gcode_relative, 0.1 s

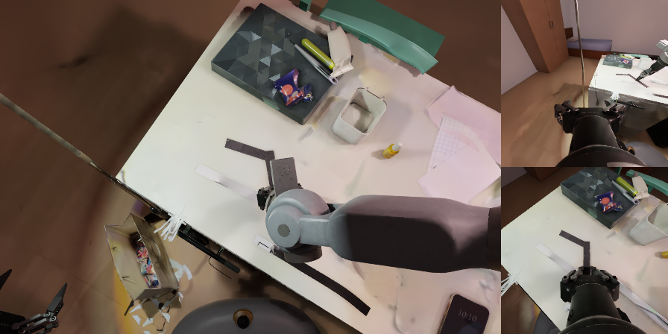R 462 -95 12, 35 2 -94, 10 -99 1, 22. L 297 343 155, 77 -21 -60, -27 -96 -1, 102. Camera 303 -30 890, 23 -1 -97, -5 -100 0

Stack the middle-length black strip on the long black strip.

T1 G91 G1 X-0.5 Y0.0 Z5.0 A0.0 B0.0 C0.0 S16.2
T2 G91 G1 X0.0 Y0.0 Z0.0 A0.0 B0.0 C0.0 S101.8
